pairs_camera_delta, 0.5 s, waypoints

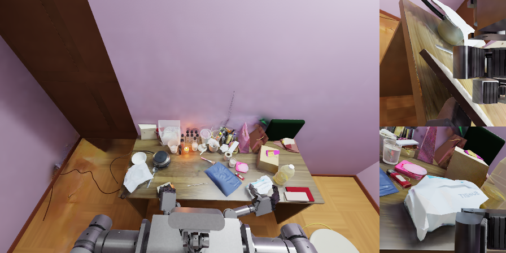R 461 414 1061, 4 -42 91, -95 -30 -10, 124, tips -60 -28 152, -102 -169 146, -78 -190 142, -6 -90 63. L -167 463 1126, -36 29 89, -30 -93 18, 0, tips -58 94 115, -56 112 111, -22 94 84, -11 105 32. Camera 1208, -1 -68 -74

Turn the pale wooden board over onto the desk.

R: position x=+0 y=+0 z=+0 rotation rx=+0.0 ry=+0.0 rz=+0.1 thumb thumb_x=+0 thumb_y=+0 thumb_z=+0 index index_x=+0 index_y=-1 index_z=+0 middle middle_x=+0 middle_y=+0 middle_z=+0 ring ring_x=+0 ring_y=+0 ring_z=+0 | L: position x=-3 y=-24 z=-11 rotation rx=-2.7 ry=+1.0 rz=-0.8 thumb thumb_x=+0 thumb_y=+0 thumb_z=+0 index index_x=+1 index_y=-2 index_z=-1 ring ring_x=+0 ring_y=+0 ring_z=+0
